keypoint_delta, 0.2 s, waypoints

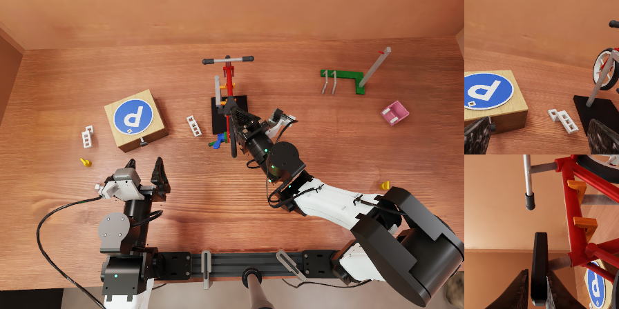R -5 570 298, -55 -2 83, -1 100 1, 14. L -221 601 180, 2 12 99, 99 -17 0, 71. Camera 786, -2 95 32, 100 2 0

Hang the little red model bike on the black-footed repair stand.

R500502499501486502501517502 L491413539450568488529546483
